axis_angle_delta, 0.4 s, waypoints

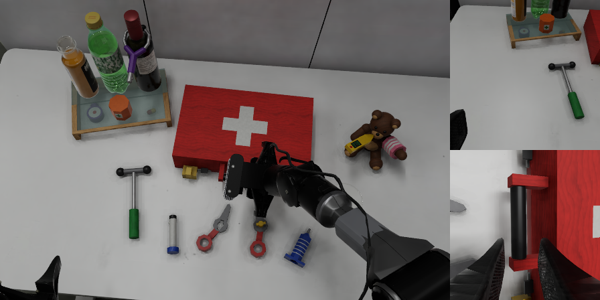R 349 -37 87, 33 37 -87, 94 -3 34, 25. L 110 308 239, 83 1 -56, 3 -100 4, 100. Camera 4 -22 954, 42 4 -91, 10 -99 0

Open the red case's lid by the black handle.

right position: 1.5 2.2 -4.4; rotation: -0.09 -0.75 0.66 0.6; gripper: 2.5
